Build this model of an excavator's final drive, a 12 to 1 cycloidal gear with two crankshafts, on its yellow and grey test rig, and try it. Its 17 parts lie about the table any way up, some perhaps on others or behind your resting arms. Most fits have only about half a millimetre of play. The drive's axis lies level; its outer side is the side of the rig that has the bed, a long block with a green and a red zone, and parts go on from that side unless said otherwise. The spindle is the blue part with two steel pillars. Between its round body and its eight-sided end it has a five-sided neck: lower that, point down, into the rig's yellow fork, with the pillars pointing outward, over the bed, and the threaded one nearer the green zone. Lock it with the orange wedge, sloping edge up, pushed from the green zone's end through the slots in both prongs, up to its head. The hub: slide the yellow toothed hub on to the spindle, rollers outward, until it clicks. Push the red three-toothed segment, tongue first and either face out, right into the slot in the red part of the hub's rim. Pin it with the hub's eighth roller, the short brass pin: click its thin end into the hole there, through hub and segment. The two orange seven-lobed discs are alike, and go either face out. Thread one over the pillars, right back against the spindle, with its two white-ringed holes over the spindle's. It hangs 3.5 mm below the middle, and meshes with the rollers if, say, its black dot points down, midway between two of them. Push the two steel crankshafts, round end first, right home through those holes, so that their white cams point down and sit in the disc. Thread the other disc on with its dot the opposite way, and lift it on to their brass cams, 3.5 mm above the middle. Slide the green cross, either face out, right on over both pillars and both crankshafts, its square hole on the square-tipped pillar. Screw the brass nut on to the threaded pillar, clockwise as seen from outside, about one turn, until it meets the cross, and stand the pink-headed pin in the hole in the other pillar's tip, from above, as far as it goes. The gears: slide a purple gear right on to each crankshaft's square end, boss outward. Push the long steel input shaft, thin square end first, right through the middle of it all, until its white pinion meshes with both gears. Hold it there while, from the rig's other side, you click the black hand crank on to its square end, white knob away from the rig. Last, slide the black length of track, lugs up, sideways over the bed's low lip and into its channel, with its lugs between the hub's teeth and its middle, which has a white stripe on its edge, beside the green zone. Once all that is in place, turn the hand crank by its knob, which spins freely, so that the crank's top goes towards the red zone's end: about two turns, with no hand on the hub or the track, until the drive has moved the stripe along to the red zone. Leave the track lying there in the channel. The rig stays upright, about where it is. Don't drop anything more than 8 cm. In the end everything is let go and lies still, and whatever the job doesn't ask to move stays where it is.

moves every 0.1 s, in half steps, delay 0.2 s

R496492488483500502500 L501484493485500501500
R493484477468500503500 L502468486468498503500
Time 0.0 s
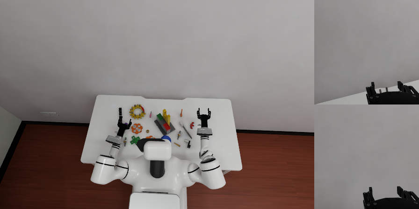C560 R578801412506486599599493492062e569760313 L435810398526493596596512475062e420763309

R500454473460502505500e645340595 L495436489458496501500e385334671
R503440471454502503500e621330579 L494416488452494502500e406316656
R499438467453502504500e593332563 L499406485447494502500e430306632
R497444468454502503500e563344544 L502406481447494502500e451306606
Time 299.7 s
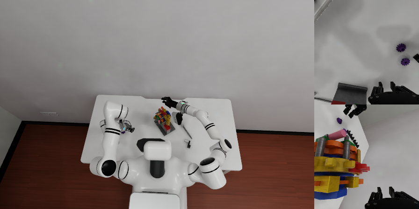C560 R502783420429540558475409533023e581749323 L444817381529589535424500565025e446696352

L448534504494500505500
L436538501493500508500
L459528499496500505500e465518502
L466524499495500503500e469514500
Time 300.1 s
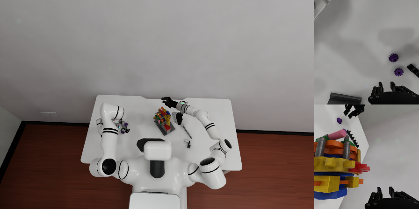C560 R502783420429540558475409533023e581749323 L436822382527591532424500565025e441701353

L470522502496500502500
L467520501497502504500
L472518498
L479516499496500502500
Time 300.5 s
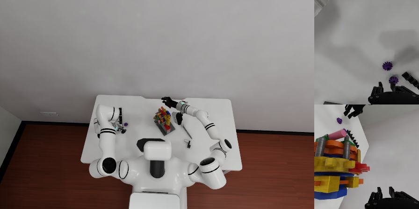C560 R502783420429540558475409533023e581749323 L428827382525593529424500565025e435705353

L485514497
L487510497
L487510496496500502500
L487510497
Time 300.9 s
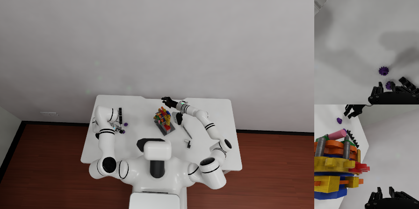C560 R502783420429540558475409533023e581749323 L424830383524593527424500565025e433707353

L488512499
L491510496
L498504496
L501502497
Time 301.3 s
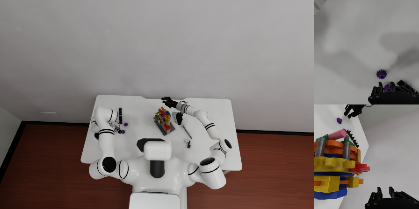C560 R502783420429540558475409533023e581749323 L422831383523594526424500565025e432709353

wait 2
L504518503
L507532505
L506526504
L508522503
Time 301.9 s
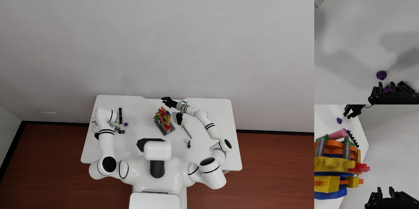C560 R502783420429540558475409533023e581749323 L422834383523594526424500566025e432711353

L506522504
L508522503
L504512503
L503512501
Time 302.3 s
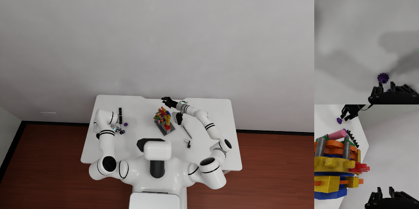C560 R502783420429540558475409533023e581749323 L424838384523594526424500565025e432715352

L504514503499500503500
L504512500
L505510502
L505512506
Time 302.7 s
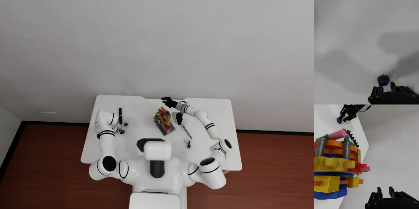C560 R502783420429540558475409533023e581749323 L424840384522594526424500566025e432717352

L505510502
L504506498499500498491
L502504499499500498491
L502504499500500500479
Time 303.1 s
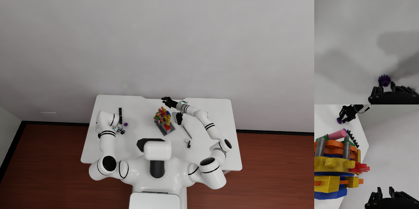C560 R502783420429540558475409533023e581749323 L424841385522594526425499566023e433718352

L502502499500500500483
L501502497500498500486
L501502497500500500486
L502502499500500500486
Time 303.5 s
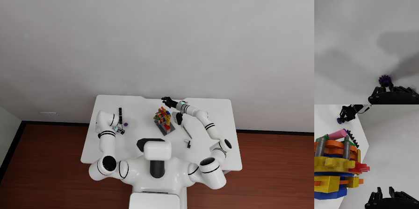C560 R502783420429540558475409533023e581749323 L425842385522594526424500565015e432719352

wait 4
L501490497
L501480497
L500458504
L502444508
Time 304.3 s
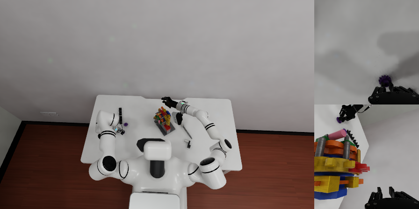C560 R502783420429540558475409533023e581749323 L425840384522594525424500565015e433716352

L497460508
L499484507
L499498503
L499498503
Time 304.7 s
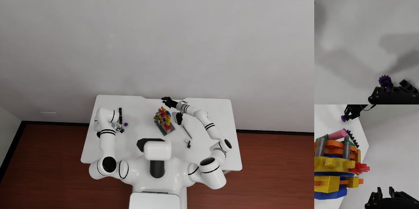C560 R502783420429540558475409533023e581749323 L425834385522594526424500565015e434711353

L499498503
L499498503
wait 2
L514492502503490487490
L532486502505478475490
L538486496505472470490
L538486496503472471490
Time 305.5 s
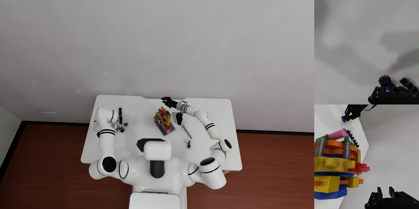C560 R502783420429540558475409533023e581749323 L428832386528591530420505560015e432711353

L537486497503474471490
L538484499505474470490
L537486497505474470490
L537486497505474470490
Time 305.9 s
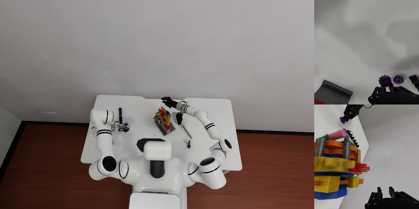C560 R502783420429540558475409533023e581749323 L436829385540583539413521545015e425711352

L536486495503474471490e460516487
L537486497502474470490e461518486
L533484499502474470490
L534486496502476470490
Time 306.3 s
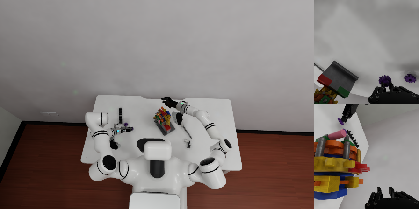C560 R502783420429540558475409533023e581749323 L444826385548573548412536532015e419714350

L538486496502478468490
L539488493501480466490
L538486496501482466490
L538488496499482467490
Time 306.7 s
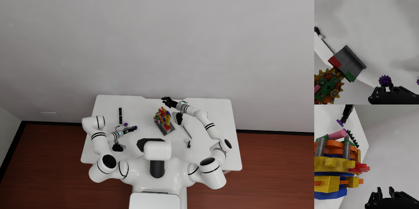C560 R502783420429540558475409533023e581749323 L452821385555559559420557518015e414721346

L540486495499484467490
L539486493500484464490e481544472
L540486495500486464490e482548469
L539488493497488463490
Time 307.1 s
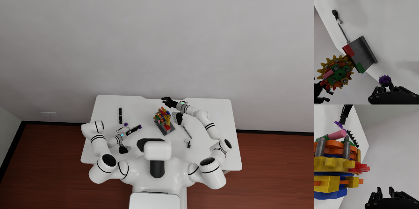C560 R502783420429540558475409533023e581749323 L460818385560544566435575509015e411730342

L540486495499488462490
L539486493499490462490
L541486493499490462490
L540486495500490464490
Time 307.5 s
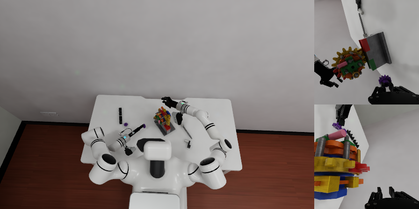C560 R502783420429540558475409533023e581749323 L467815385564530571454589504015e410738337

L542486494499490462490
L540484495499490462490
L527492495498494479490
L522494495499496480490
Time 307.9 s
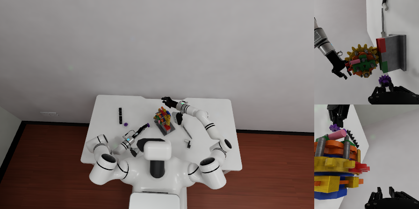C560 R502783420429540558475409533023e581749323 L475811384564511576482598500015e414749329

L522490500499494476490e514532466
L527492495500494478490
L513498495498496487490
L511498499
